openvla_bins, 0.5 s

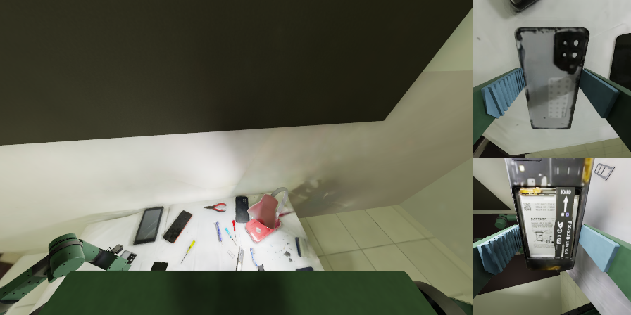R 16 458 500, -95 6 31, 25 74 62, 73. L -500 462 568, 0 75 66, 96 18 -20, 70. Base. Camera 782, 0 -75 -66

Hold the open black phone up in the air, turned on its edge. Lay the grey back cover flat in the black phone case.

146 123 118 131 98 165 178 140 113 131 129 128 128 194 128 128 127
